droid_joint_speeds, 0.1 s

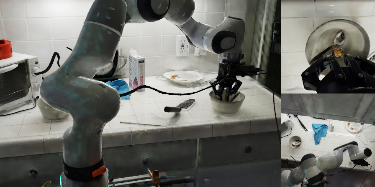R joints -51 32 -16 -94 14 124 -67, 307 -611 38, 5 2 -100, 8 100 2, 27. Camera -853 45 572, 90 -23 -36, -25 -97 -1

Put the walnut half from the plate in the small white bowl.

[0.02, -0.01, -0.01, -0.02, -0.01, 0.03, 0.05, 0.63]
